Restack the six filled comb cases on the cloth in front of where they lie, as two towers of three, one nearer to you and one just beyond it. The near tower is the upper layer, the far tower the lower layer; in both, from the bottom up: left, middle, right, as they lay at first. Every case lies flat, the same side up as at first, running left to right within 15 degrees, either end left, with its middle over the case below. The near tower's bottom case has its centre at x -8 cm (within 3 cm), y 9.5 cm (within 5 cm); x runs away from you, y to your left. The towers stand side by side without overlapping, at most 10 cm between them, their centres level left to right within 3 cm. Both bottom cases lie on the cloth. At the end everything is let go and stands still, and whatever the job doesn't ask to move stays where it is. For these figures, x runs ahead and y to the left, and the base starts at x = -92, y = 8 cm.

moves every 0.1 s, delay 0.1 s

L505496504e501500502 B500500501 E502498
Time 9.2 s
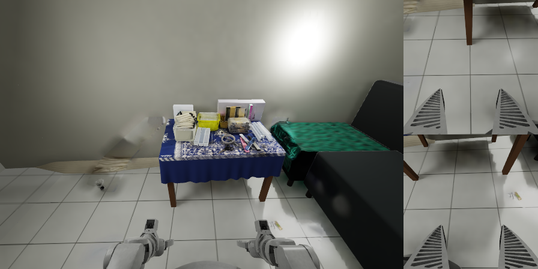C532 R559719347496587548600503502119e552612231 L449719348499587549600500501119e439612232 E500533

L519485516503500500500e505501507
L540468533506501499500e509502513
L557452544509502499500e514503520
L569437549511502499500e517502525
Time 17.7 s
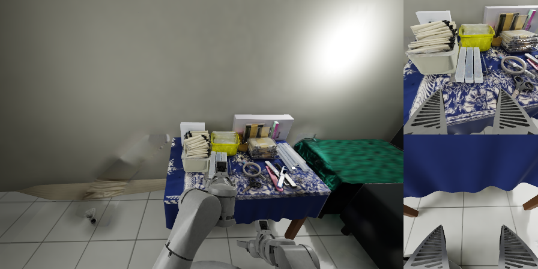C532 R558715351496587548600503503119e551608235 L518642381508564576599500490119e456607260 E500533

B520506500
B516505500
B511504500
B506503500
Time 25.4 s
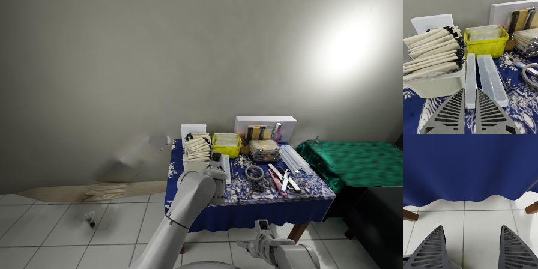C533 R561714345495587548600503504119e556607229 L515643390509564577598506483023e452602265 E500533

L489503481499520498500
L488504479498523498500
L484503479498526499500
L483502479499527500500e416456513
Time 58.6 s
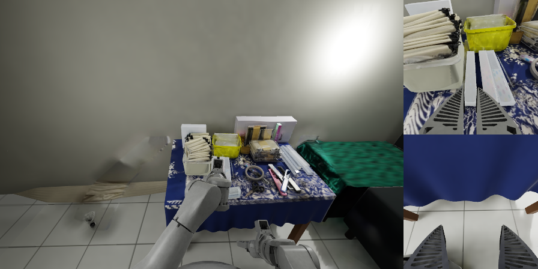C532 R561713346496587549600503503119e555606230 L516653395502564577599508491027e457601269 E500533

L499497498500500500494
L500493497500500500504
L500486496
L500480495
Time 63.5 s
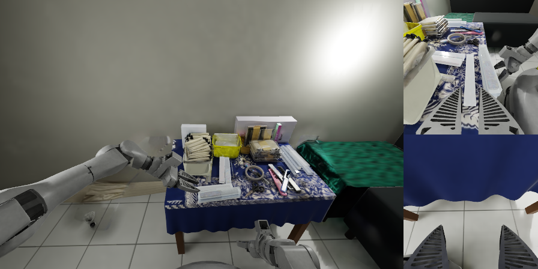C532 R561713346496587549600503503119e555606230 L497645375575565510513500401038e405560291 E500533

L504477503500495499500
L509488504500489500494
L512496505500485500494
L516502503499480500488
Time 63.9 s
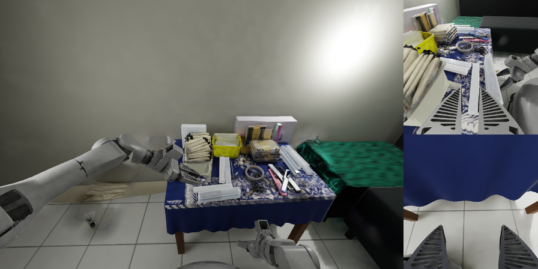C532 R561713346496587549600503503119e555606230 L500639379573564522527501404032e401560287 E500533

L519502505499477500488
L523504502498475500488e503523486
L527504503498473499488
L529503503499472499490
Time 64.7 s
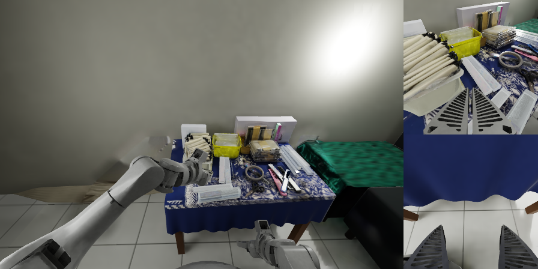C532 R561713346496587549600503503119e555606230 L515640390533564569589504454006e424588278 E500533

L534511503498476497500
L529514503499480497500e563515491
L526516503500482497500
L517516503500487498500
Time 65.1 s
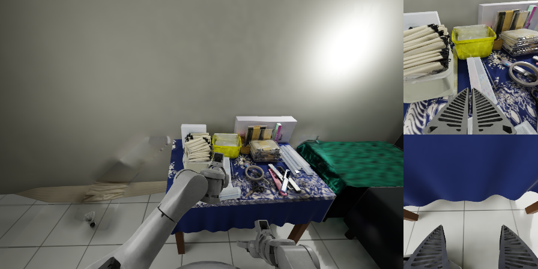C532 R561713346496587549600503503119e555606230 L524645393511564576599502484006e448598276 E500533

L513514501499492498500
L505511502499496499500e518503492
L503509500e513504490
L505509497
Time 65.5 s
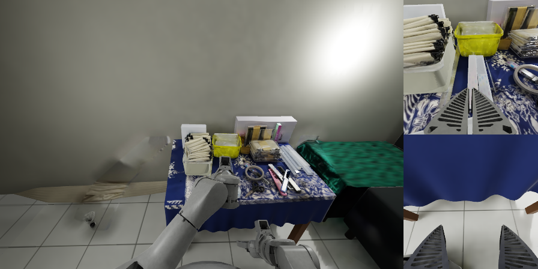C532 R561713346496587549600503503119e555606230 L526650394506564577600501491006e457599274 E500533

L503508498
L498505499
L496504498
L493504498e500504492
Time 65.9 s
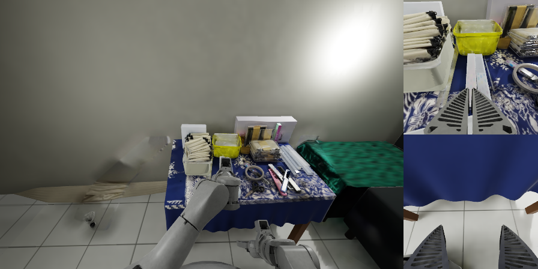C532 R561713346496587549600503503119e555606230 L527650394507564577600501491006e458599272 E500533

L490504498e499504491
L493505496
L495504497
L496504498
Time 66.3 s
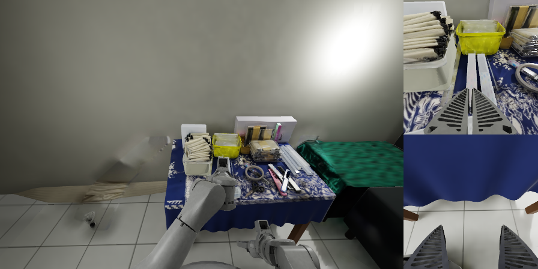C532 R561713346496587549600503503119e555606230 L524650394507564577600500491006e458600271 E500533

L497504499
L498501499
L498498499
L499495499
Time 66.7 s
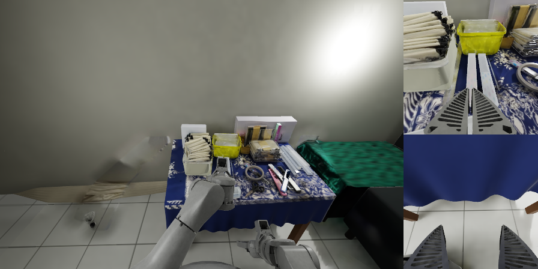C532 R561713346496587549600503503119e555606230 L523650394507564576600501491006e458600270 E500533

L501492499e506501496
L503494500500500499527e507501496
L505498499500500499527
L503500500500500499516
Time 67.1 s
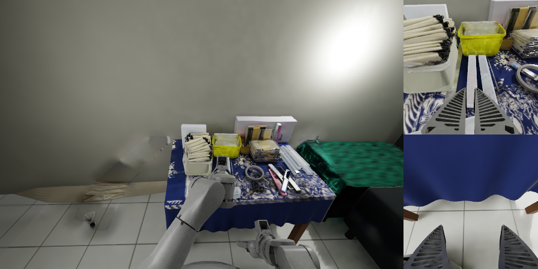C532 R561713346496587549600503503119e555606230 L524648393506564576600501491030e459600270 E500533

hold
hold
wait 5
L500503501
L501506502500501500500
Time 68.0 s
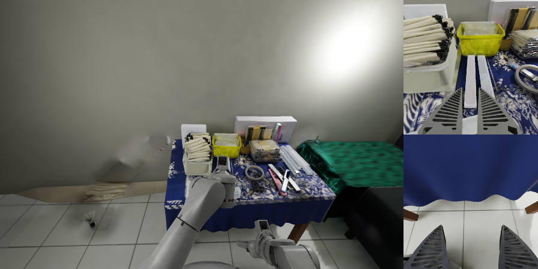C532 R561713346496587549600503503119e555606230 L524648394507564576600500491032e459600270 E500533

L500509502
L499510502
L500508501
L501506501
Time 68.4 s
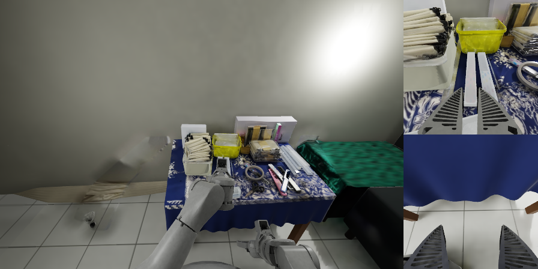C532 R561713346496587549600503503119e555606230 L524652394507564576600500490032e459601270 E500533

L501503501
hold
L501498501500501501494
L501498500500501501494
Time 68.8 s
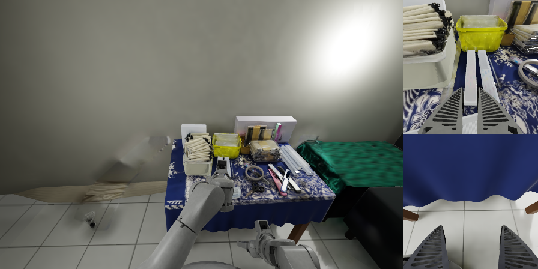C532 R561713346496587549600503503119e555606230 L524653394507564576600500490030e458601270 E500533

L501500500500501500488
L500500500500500500488
L500500500500500500488
L500500499500500500494
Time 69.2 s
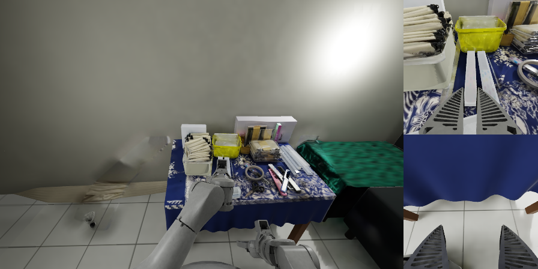C532 R561713346496587549600503503119e555606230 L524653394508564576599500489027e458600270 E500533

L500500499500500500494
L500496499500500500494
L500493498500500500504
L500486497
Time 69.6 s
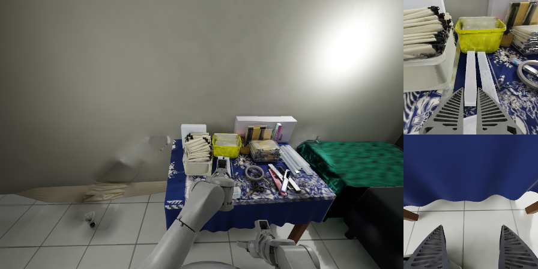C532 R561713346496587549600503503119e555606230 L524652394508564576599501489027e458600270 E500533

L500481496
L498479496500503499500
L497479494499505499500
L492485493499511500500
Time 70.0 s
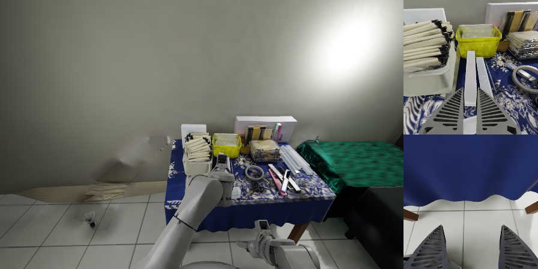C532 R561713346496587549600503503119e555606230 L523644393510564576599501486027e455600270 E500533

L490489492500516500500
L480494492501520501500
L478498491501523501500
L472500492501525502500
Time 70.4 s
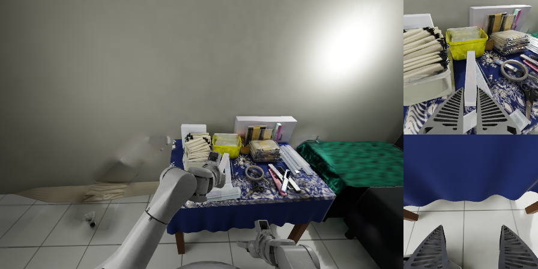C532 R561713346496587549600503503119e555606230 L521641387533564570591499459027e436596272 E500533

L470500492501527502500
L468498494501529502500e421440520
L467498494501529502500e435434519
L463496499502528502500
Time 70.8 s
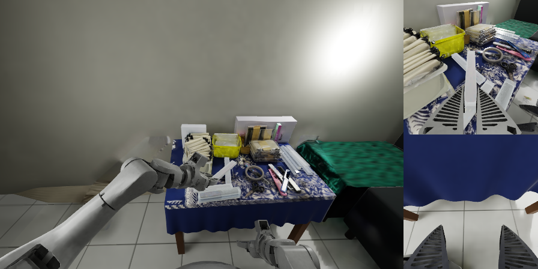C532 R561713346496587549600503503119e555606230 L514642380559565549566498425027e410580278 E500533

L465495500502527501500
L469494501502525501500
L474493501502524500500
L480493501502521500500
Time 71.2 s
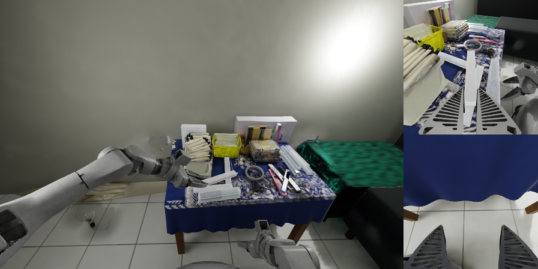C532 R561713346496587549600503503119e555606230 L503642376573565523532498405027e401564285 E500533

L483493502502517500500
L491495501501512499500
L495499502501508499500
L499504501501504500500
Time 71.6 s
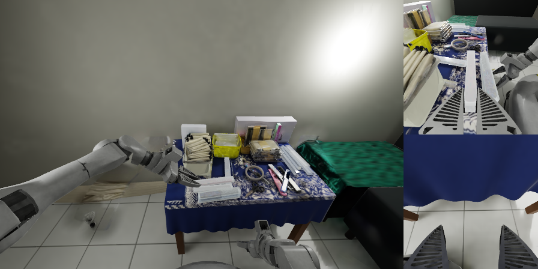C532 R561713346496587549600503503119e555606230 L498642375576564511514499401027e403560290 E500533

L500507501
L501510500
L501511500
L501511499
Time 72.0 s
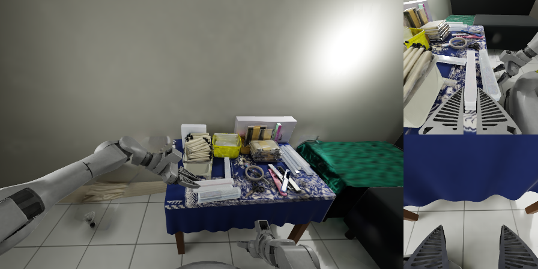C532 R561713346496587549600503503119e555606230 L498645376576564510513500401027e405560292 E500533

L500510500e503498504
L500508500e502497504
L499501504
L500500503
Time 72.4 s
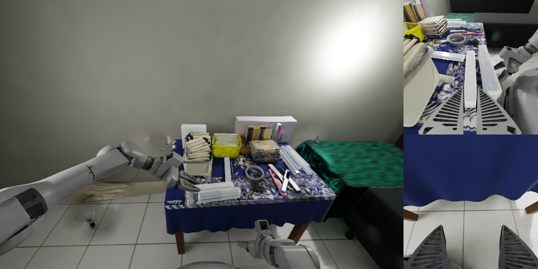C532 R561713346496587549600503503119e555606230 L498649375575565510513500401027e406561293 E500533

L501501500
hold
hold
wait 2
L501500500500500500514
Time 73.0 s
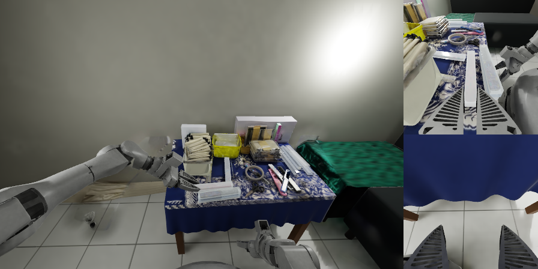C532 R561713346496587549600503503119e555606230 L498649376576565510513500401027e406561293 E500533

L501500500500500500513
L501500500500500500509
hold
hold
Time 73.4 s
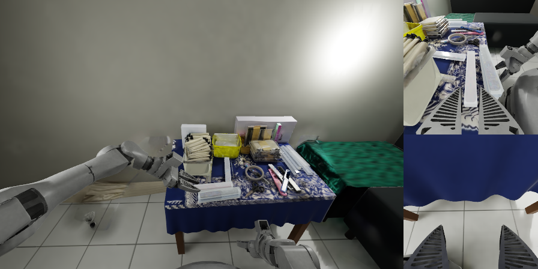C532 R561713346496587549600503503119e555606230 L498649376576565510513500401038e406560293 E500533

hold
L499495500
L498490500
L496483501
L495477502
L499480503500498500500
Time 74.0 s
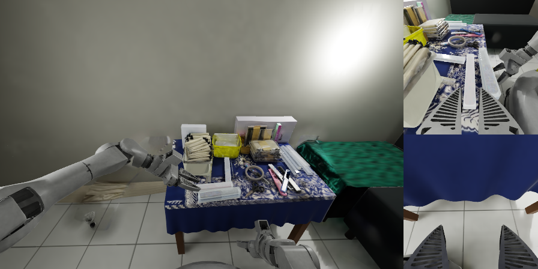C532 R561713346496587549600503503119e555606230 L498644375576565510513500401038e404559292 E500533

L502484504500495500500
L509492507500489500495
L513499507500484500495
L518503506499480501500
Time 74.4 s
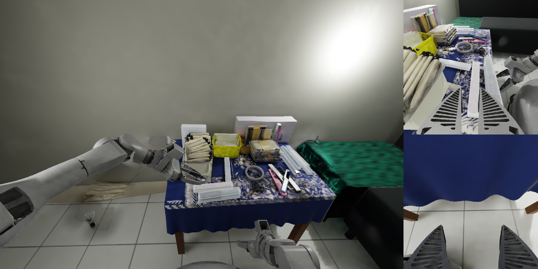C532 R561713346496587549600503503119e555606230 L502638379574564522527501404033e402560289 E500533

L521504506499477501500
L526505507499474501500
L531506506499472500500
L535506505498471499500
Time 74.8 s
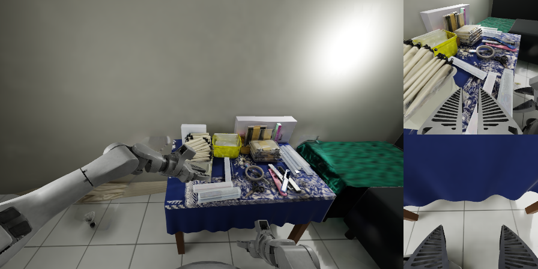C532 R561713346496587549600503503119e555606230 L510638387559564549562502422033e406570284 E500533

L538506504498471499500e555556495
L541505504498471499500e570554495
L541501507499471499500
L540505507499472498500
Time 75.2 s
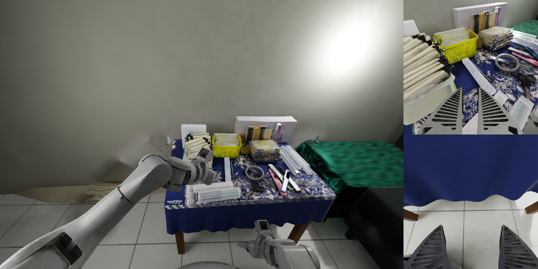C532 R561713346496587549600503503119e555606230 L521640392533564569589503455033e428588282 E500533

L538508506499475497500
L531511506499479498500
L527512506500481498500
L518513505500487499500e547500491
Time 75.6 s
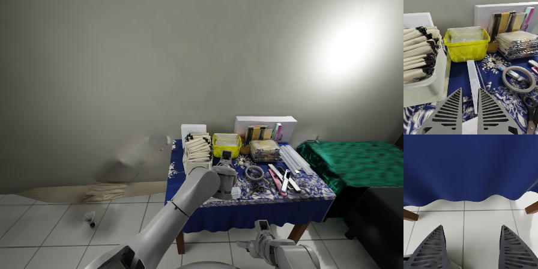C532 R561713346496587549600503503119e555606230 L532644396510564576599501485033e455595280 E500533

L513513503500492499500e534500491
L508511499499496499500
L504508499
L499504501
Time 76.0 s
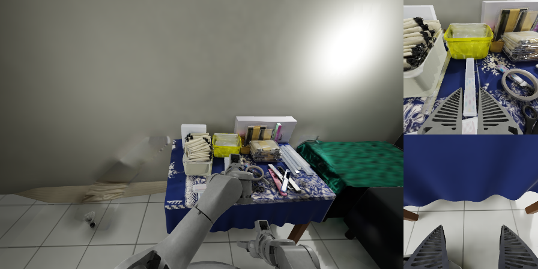C532 R561713346496587549600503503119e555606230 L536648396505564576600500493033e465595278 E500533

L498502501
hold
hold
L499502502
L499505503
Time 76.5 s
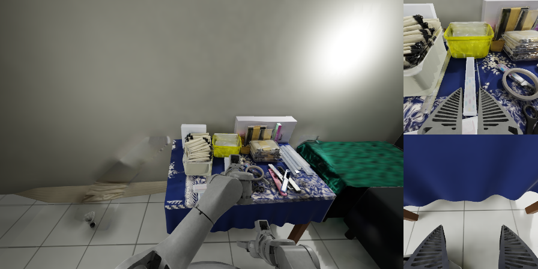C532 R561713346496587549600503503119e555606230 L536649396505564576600500493033e465595278 E500533

L499509503
L499510503
L498508503
L498506502
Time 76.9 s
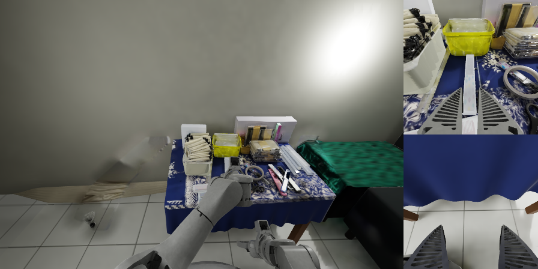C532 R561713346496587549600503503119e555606230 L536652397505565576600500493033e465595279 E500533

L498503502
L498501502
L499500502500500500494e503501497
L499500502500500500494e503501497
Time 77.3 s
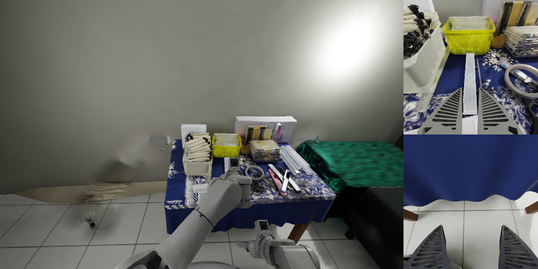C532 R561713346496587549600503503119e555606230 L535653398505564577600501493030e465595278 E500533

L501502498500500500488
L499502499500500500488
L499502499500500500488
L499501500500500500494
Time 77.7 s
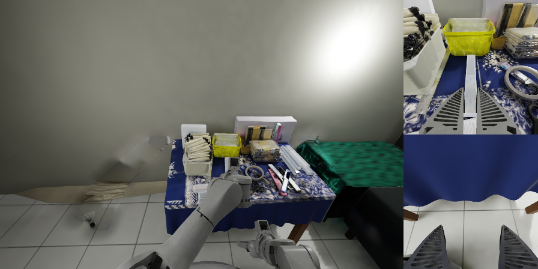C532 R561713346496587549600503503119e555606230 L536653397506564577600500493026e465595278 E500533

L499501500500500500494
L499497499499500500494
L499493499499500500504
L500486498
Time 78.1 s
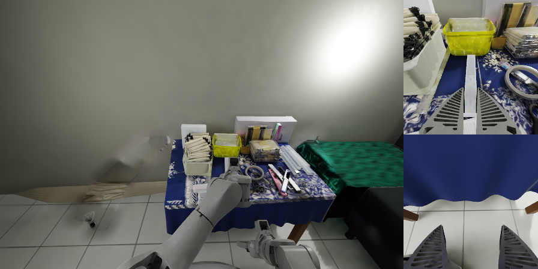C532 R561713346496587549600503503119e555606230 L535652397505565576600501492026e465595278 E500533

L501479498
L499476497501502500500
L496476496501505500500
L489482494500511500500
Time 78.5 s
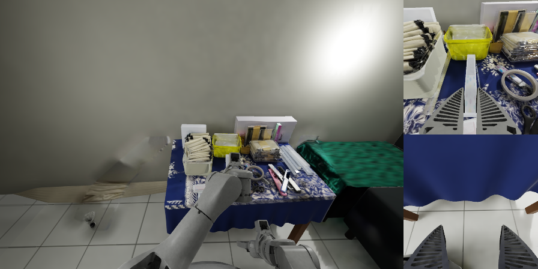C532 R561713346496587549600503503119e555606230 L535644395508564576599501489026e462596277 E500533

L485487493500516499500e463507496
L477494491500520500500e445503500
L474498489501523501500
L468499490501526502500
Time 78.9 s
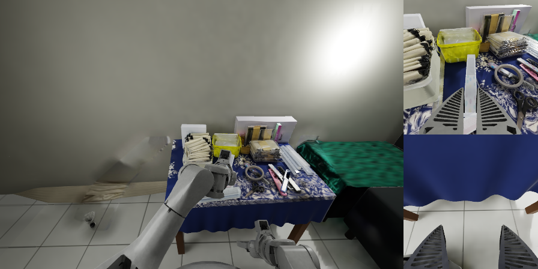C532 R561713346496587549600503503119e555606230 L531641390531565570592498461026e443595277 E500533

L464498492502528502500
L461497493502529502500
L461496494502530501500
L460495496502529501500
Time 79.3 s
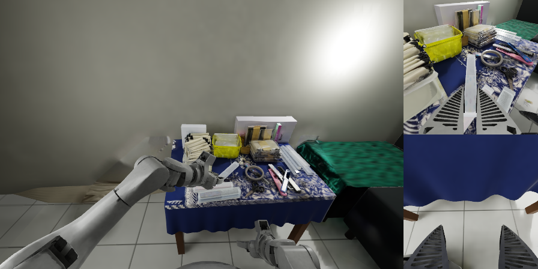C532 R561713346496587549600503503119e555606230 L521642382558564549566497425026e415580282 E500533

L459495499503528502500
L464493500503526501500
L469491501503524500500
L476492501503521500500
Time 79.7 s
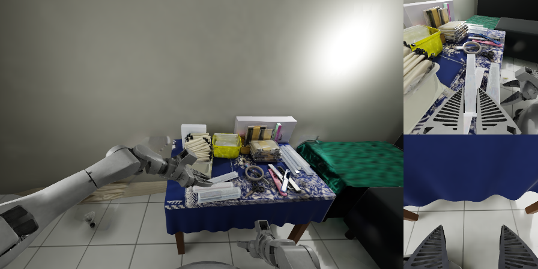C532 R561713346496587549600503503119e555606230 L508642377572565524533498406026e403564287 E500533

L481493500502518500500
L489495501502513500500
L495497502502509500500
L499501500501505500500
